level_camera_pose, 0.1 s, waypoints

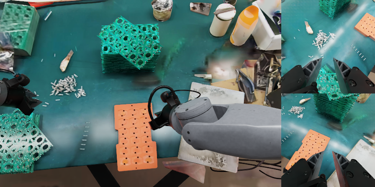R 71 724 252, -22 88 42, 88 -1 48, 23. L -344 738 296, 27 92 27, 71 0 -71, 30. Camera 858, 0 92 40, 100 0 0
R518681313478588542588499548023 L414685324527592527571500429030

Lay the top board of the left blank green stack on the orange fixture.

R517686300480588543591500542022 L405689312526593527573500432031
